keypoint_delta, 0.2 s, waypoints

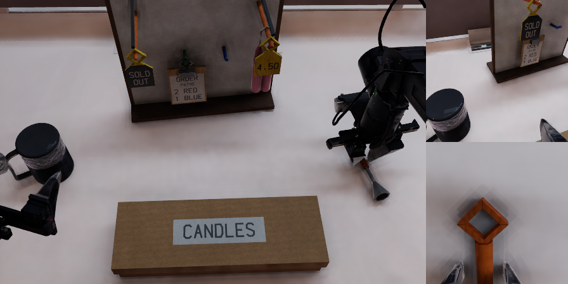R 278 707 458, 0 100 0, 98 0 21, 33. L -259 504 309, 26 27 93, 96 0 -27, 86. Camera 721, -1 82 58, 100 1 0

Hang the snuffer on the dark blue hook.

R501501501504500503496500501 L500500500504500499496500501
